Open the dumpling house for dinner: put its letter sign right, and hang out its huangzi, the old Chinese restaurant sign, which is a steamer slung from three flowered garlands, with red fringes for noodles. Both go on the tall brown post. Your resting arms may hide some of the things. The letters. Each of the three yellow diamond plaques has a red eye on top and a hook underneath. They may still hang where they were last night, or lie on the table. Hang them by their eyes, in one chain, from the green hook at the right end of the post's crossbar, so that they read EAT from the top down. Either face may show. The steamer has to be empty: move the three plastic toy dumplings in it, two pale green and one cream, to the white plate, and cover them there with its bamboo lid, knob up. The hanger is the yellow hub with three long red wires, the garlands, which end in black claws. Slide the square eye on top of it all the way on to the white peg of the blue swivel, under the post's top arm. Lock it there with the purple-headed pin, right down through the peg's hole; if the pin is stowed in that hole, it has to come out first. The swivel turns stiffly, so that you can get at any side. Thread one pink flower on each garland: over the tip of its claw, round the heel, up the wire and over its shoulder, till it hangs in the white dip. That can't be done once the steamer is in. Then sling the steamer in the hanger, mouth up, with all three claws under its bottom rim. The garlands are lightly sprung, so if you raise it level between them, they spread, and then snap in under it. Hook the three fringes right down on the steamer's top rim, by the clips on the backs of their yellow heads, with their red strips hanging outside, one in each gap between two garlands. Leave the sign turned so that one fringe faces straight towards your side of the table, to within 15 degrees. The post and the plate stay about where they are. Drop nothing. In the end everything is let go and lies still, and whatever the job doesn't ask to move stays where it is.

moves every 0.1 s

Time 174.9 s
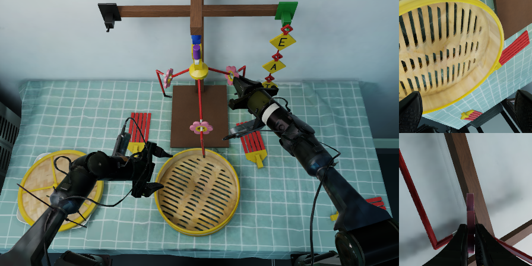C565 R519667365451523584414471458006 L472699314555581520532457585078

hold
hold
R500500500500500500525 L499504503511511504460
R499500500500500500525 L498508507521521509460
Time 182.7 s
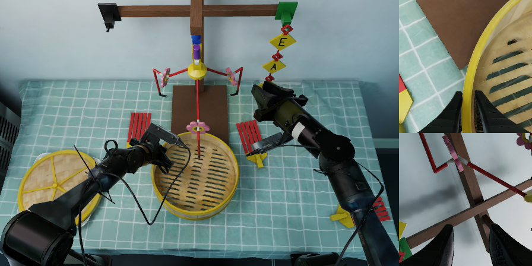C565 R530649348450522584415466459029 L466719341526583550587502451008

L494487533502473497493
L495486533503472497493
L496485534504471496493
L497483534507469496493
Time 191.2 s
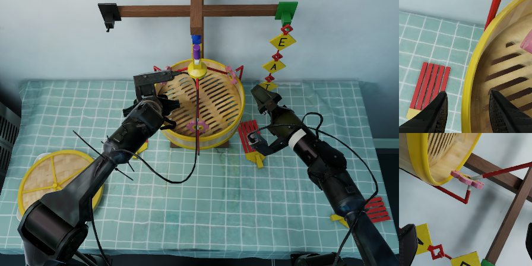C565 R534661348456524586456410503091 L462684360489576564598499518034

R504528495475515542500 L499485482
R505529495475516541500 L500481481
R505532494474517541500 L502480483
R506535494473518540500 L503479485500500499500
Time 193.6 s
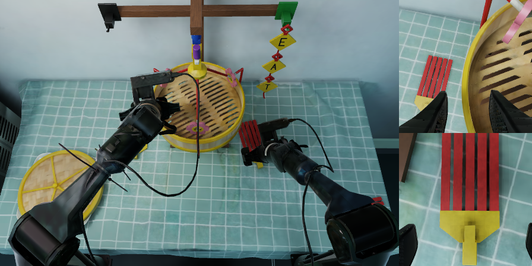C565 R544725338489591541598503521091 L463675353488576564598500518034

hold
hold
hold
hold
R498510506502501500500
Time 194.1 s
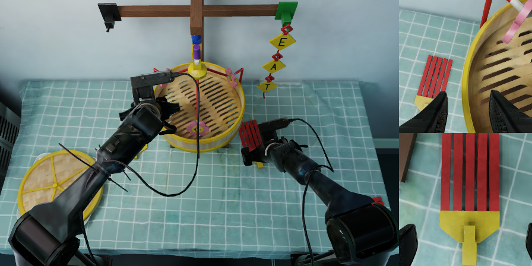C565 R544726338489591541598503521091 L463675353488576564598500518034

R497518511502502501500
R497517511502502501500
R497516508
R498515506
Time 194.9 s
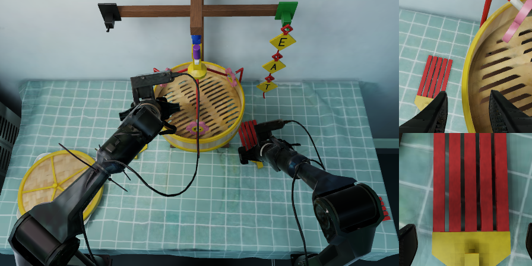C565 R543735342489590542598503519091 L463675353488576564598500518034

R498508504500500499500
R499507504
R498507503
R498506502
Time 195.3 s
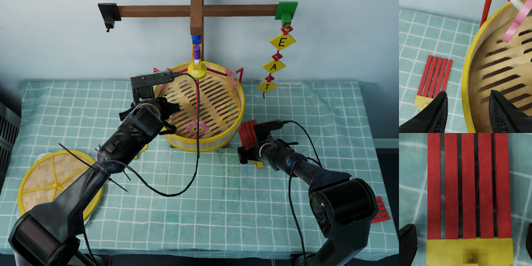C565 R544738343490590542598502519091 L463675353488576564598500518034

R498503502
R498501501
R498501500
R498501499
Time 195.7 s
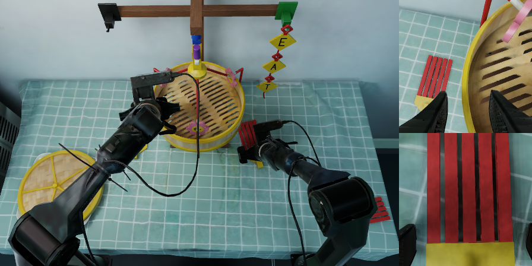C565 R543738344490590542598503518091 L463675353488576564598500518034

R498501499
hold
hold
R500501499499499500470 L504495488502498497500
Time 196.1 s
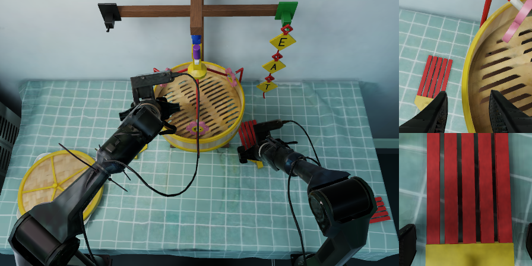C565 R543738344490590543598502519085 L463675352489576564598499518034

R500501499499499500470 L507489476503496493500
R500501499499499500483 L516489456504496488500
R500501498499500500491 L522492444504497486500
R501501499499501500491 L528502436503501487500
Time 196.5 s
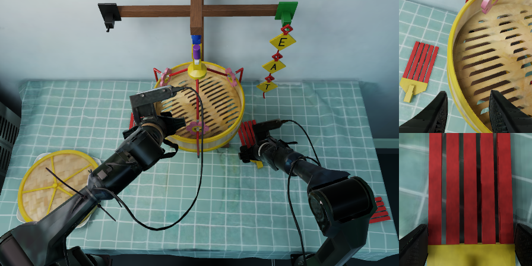C565 R543738344489590542598502520070 L470671337498574567597486519034

R501501499499501500491 L531509435502504488500
L533516435501507489500
L535519436501509489500
R502488496498500499490 L535519437502512490500
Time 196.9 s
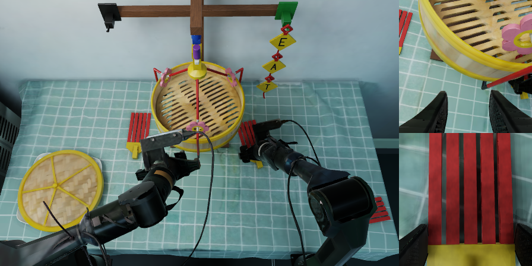C565 R543738344489590542598503520070 L481675314513573567596474510034

R503474494497500498490 L535519439502514491500
R498467489496511507490 L528516450502513493500
R491464487497523515490 L522514460502512495500
R479464473495530523490 L513509478502507498500
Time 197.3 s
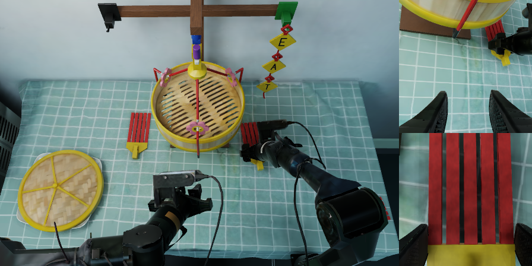C565 R542730340488592538599511504070 L490680298528570565594467495034

R472465458492533527490 L506505491502503499500
R469470452488534528490 L502503499
R469474455485536528490 L501503501
R471477463482537527490 L500503501
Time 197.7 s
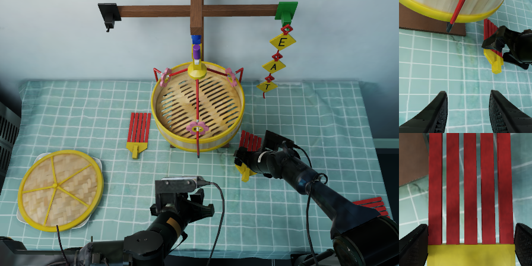C565 R532721326475591533586536464070 L490680296530569565594466494034

R472478468481537526490 L500503501
R472478470479536525490 L500503501
R471478471477536525490 L501502501
R469477471475534525490
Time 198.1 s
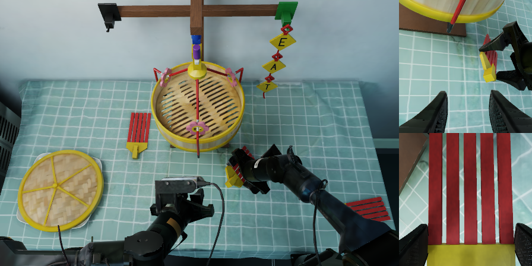C565 R523716315463590523551541425070 L490680297530569566594466493034

R467476472474533525490
R465475472472532524490
R464474472471531524490
R464473471469530523490
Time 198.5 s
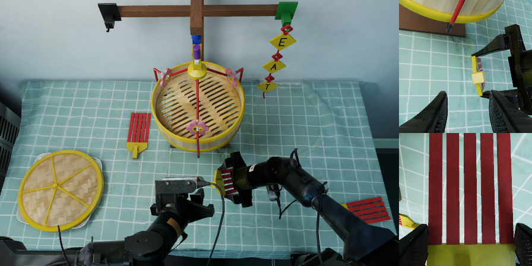C565 R511710307447584513511522403070 L491680297530569566594466493034

R464472469467528522490
R469475472470523518490
R474478475474518515490
R485485484484510509490
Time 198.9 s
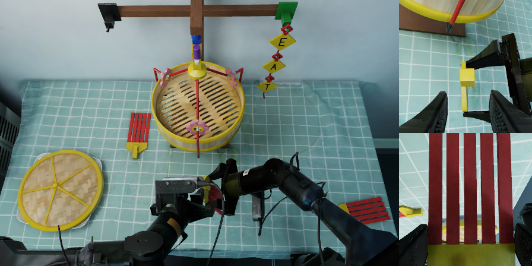C565 R501702299434575503485490402070 L491680297530569566594466493034

R493491490492505505490
R498496495497502502490
R500497496
R500497496
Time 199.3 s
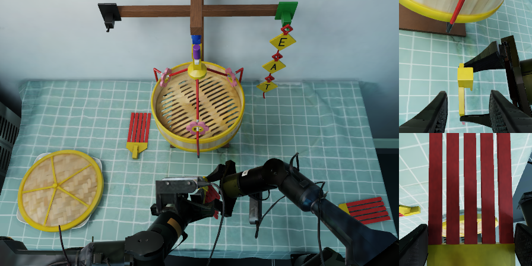C565 R500701298432573502482486403070 L491681297530569566594466493034

R501498497
R501498497
R500499498
hold
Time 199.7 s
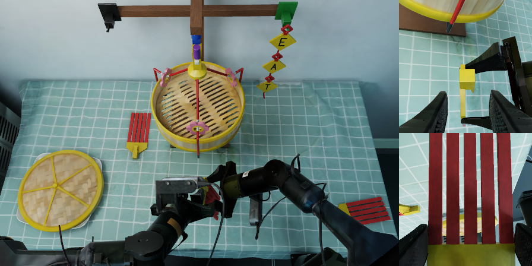C565 R500701298432573502482485403070 L491681297530569566594466493034

hold
hold
hold
L505506504500501498500
L510511509501502496500
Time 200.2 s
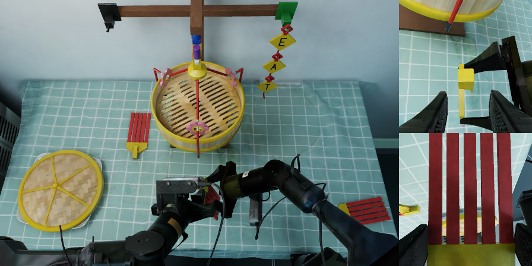C565 R500701298432573502482485403070 L491682297531569566593465492034

L511516512501502496500
L508516512
L505512509
L504509508
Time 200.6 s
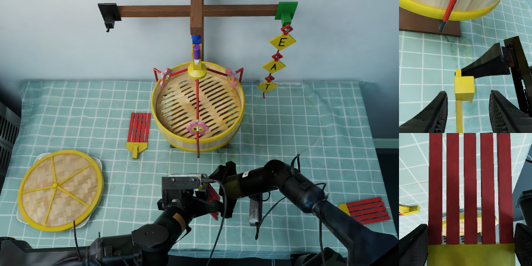C565 R500701297432573502482485403070 L494687300534568566592463490034

L504507508
L503507507
L502507507
L502506507501499500500
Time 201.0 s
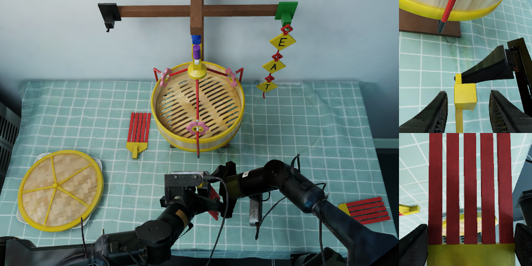C565 R500701297432573502482485403070 L495689303534567566592463490034

L501506507
L501505506500499501500
L500503504
L500501502
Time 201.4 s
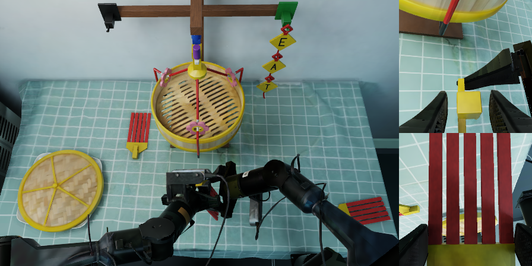C565 R500701297432573502482485403070 L495691304533567566593464491034

hold
hold
L501499500500500500474
L501499500500500499474
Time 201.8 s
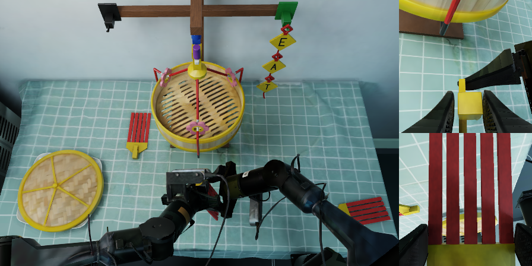C565 R500701297432573502482485403070 L495691304532568566593464491020

L501499500500500499486
L500499500500500500491
L500499500500500500491
L500499500500500500491
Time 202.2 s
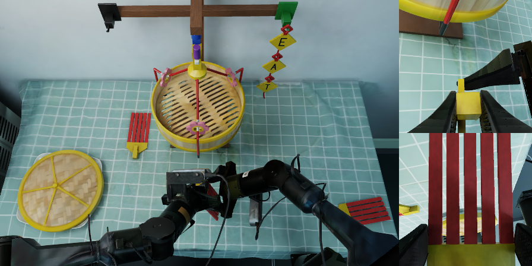C565 R500701297432573502482485403070 L495691304533568566593464491017

hold
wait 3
R500500500501500500525
R501500500501500500525
R500500500501500500516
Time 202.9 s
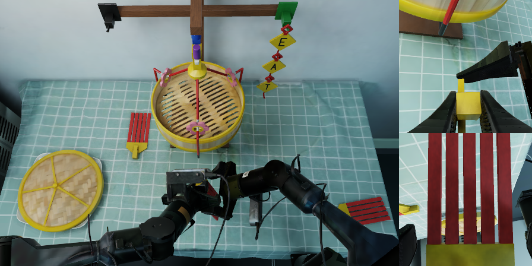C565 R500700297432573502482485403093 L495691304533568566593464491017

hold
hold
hold
hold
L492494496500500502490
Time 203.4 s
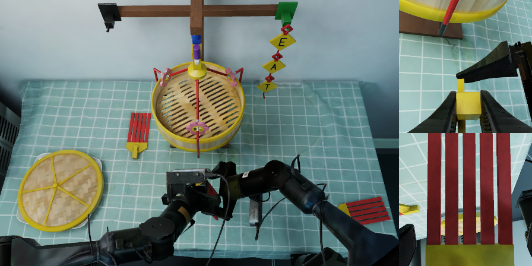C565 R500701297432573502482486403093 L495691304533568566593464491017

L485487493500500504490
R508494498499499500500 L470480505500498509490
R515488495498498499500 L459476517501497514490
R518484497498499499500 L448474535503496518490
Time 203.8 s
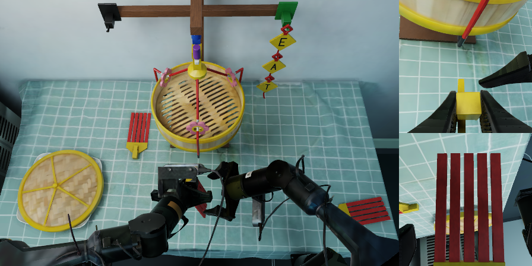C565 R502699296431573501483485403093 L487685307524570567596474493017

R519482502500500499500 L442474547505495521490
R512486505 L441474555506495522490
R507491504 L443475559506495521490
R503496502 L449475564506495518490
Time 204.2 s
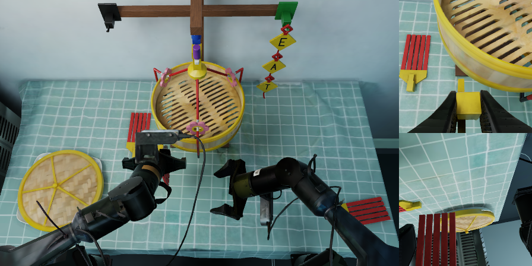C565 R505695297432573502482485403093 L468676326503569572600497499017

R502497502 L456478568505494515490
R502497502 L465480571506495509490
R501497502 L473480572507496504490
R501498501 L481483561507497501490
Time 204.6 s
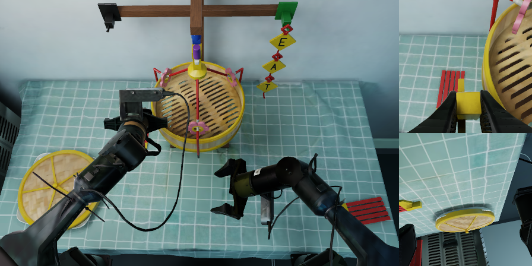C565 R506695297432573501482485403093 L455669349490564576599508507017

L486486549506498500490
L493491529504499499490
L499495514
L501498505
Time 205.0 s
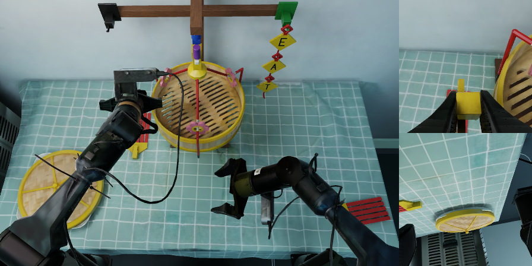C565 R506695297432573501482485403093 L452667358488562578599508509017

L502498503
L502498502
L502499502
L501499502
hold
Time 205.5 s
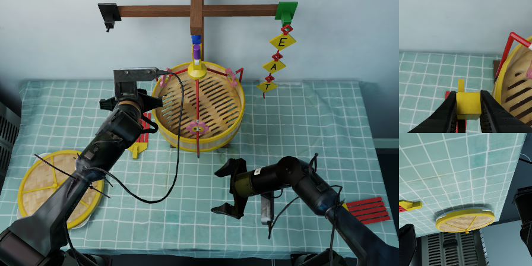C565 R506695297432573501482485403093 L453667359489561578599507509017

hold
hold
hold
L509502501500499501490
L517504502500499502490
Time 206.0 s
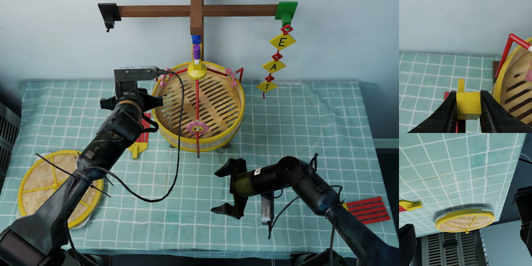C565 R506695297432573501482485403093 L454667360489561578599507509017

L519504501
L517503500
L511501499
L508500499
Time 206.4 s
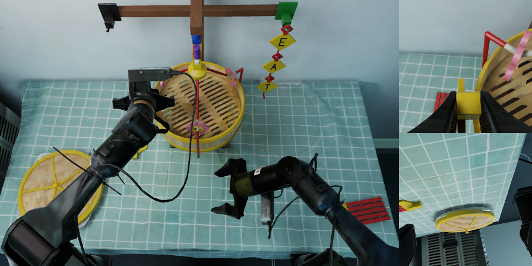C565 R506695297432573501482485403093 L460668360489561578599508508017

L506500499
L506500499
L505502499
L504504500
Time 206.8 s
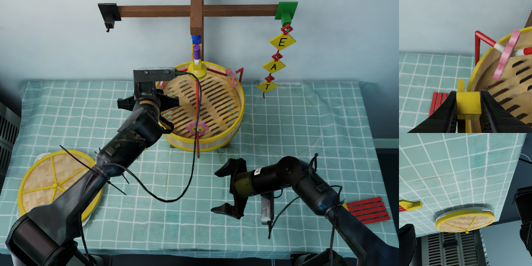C565 R506695297432573501482485403093 L462669360489561578599508508017

L503506500
L502507500500500500490
L500509499
L499512499
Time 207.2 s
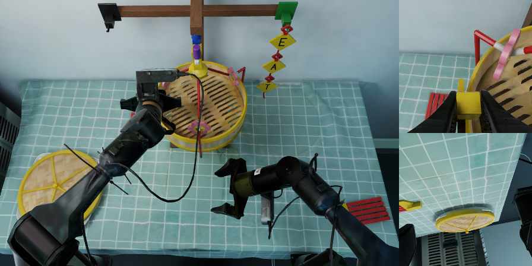C565 R506695297432573501482485403093 L464671361490561579599507508017

L496513498
L495510498
L495508498
L495506498
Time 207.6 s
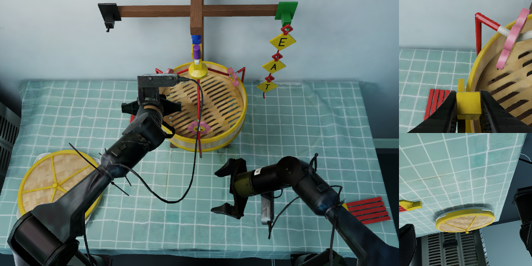C565 R506695297432573501482485403093 L463675360489562578599508507017

L494505498
L494501498
L495498498
L496496498
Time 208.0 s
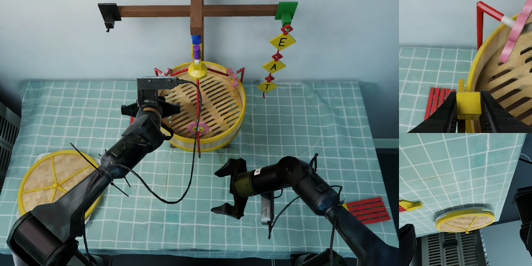C565 R506695297432573501482485403093 L462677360489562578599508507017

L497496498
L497496498
L498496498
L499497499
